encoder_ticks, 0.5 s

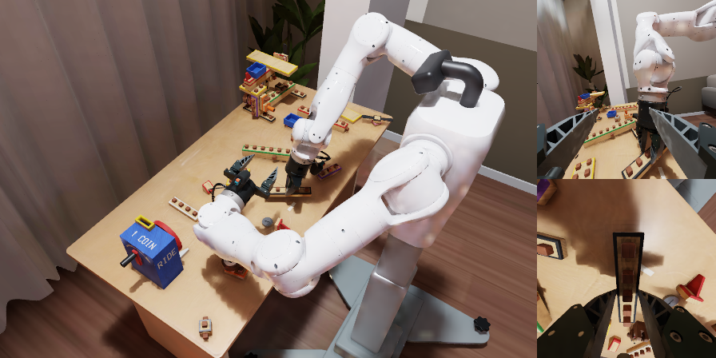R joints 13 -81 -48 -100 -35 -15 31, 388 13 50, 22 15 -96, -56 83 0, 31. L joints 43 -36 -16 -72 -73 -36 -69, 423 102 220, 4 -100 7, -98 -6 -17, 77. Camera -79 816 1036, 39 -58 -71, -83 -56 0
2200,1131,1500,915,1655,1875,2404,31,2535,1640,1864,1234,1215,1639,1261,77

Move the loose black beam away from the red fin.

2126,1118,1549,1030,1860,1995,2545,0,2535,1640,1864,1234,1215,1639,1261,77
